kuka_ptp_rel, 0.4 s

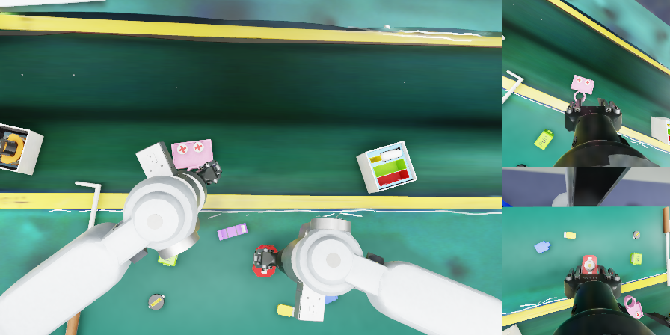R joints -2 49 -64 106 -21 18 -67, 337 -71 50, -11 22 -97, 13 97 21, 48. L joints 21 -57 30 -95 -132 11 -79, 527 66 82, 31 -12 -94, 39 -89 24, 50. Camera 430 12 868, 13 -6 -99, 0 -100 6

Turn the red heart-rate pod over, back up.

R: PTP_REL {A1 1.54, A2 8.64, A3 -3.71, A4 -15.35, A5 14.41, A6 -0.38, A7 -7.76}
R: GRIP(4.1)
L: PTP_REL {A1 -9.03, A2 -8.72, A3 10.32, A4 13.72, A5 0.71, A6 0.14, A7 -4.45}
L: GRIP(42.4)
